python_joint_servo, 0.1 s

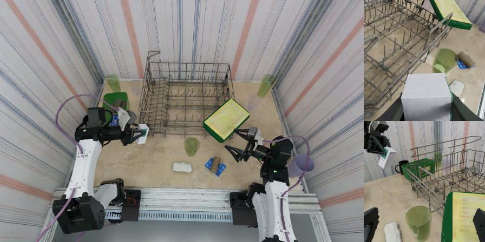R joints -12 30 19 2 -73 -3, 195 -185 254, 49 87 -4, 87 -49 -9, 90. L joints 8 59 52 -53 58 39, 233 194 245, 39 -80 -46, -81 -54 24, 36. Camera -165 10 952, 54 1 -84, 2 -100 0
right.servo_j([-0.206, 0.522, 0.336, 0.030, -1.273, -0.058])
right.gripper.move(0.090)
left.servo_j([0.138, 1.022, 0.909, -0.928, 1.017, 0.678])
left.gripper.move(0.036)

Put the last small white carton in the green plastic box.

right.servo_j([-0.368, 0.503, 0.361, -0.353, -1.286, -0.253])
right.gripper.move(0.091)
left.servo_j([0.282, 1.074, 0.994, -1.195, 0.990, 0.870])
left.gripper.move(0.034)
